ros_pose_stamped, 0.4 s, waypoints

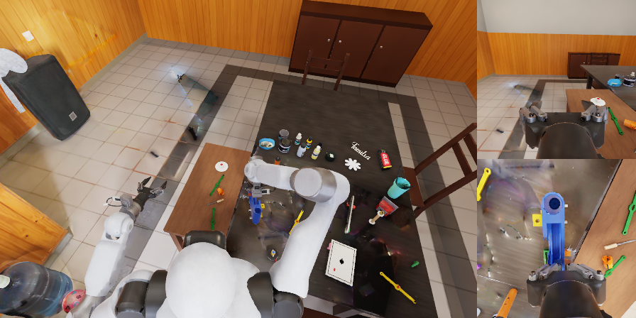R 524 -148 112, 25 3 -97, -10 99 1, 7. L 540 320 185, 93 -28 -25, -28 -96 5, 90. Camera -119 -62 1162, 63 -1 -77, 1 -100 2
right_pose: {position: {x: 0.5240, y: -0.1475, z: 0.1116}, orientation: {x: -0.050, y: 0.990, z: 0.010, w: 0.128}}
right_gripper: {position: 0.0070}
left_pose: {position: {x: 0.5399, y: 0.3199, z: 0.1851}, orientation: {x: 0.784, y: -0.098, z: 0.604, w: 0.105}}
left_gripper: {position: 0.0898}

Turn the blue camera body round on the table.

right_pose: {position: {x: 0.5238, y: -0.1465, z: 0.1045}, orientation: {x: -0.050, y: 0.990, z: 0.009, w: 0.133}}
right_gripper: {position: 0.0000}
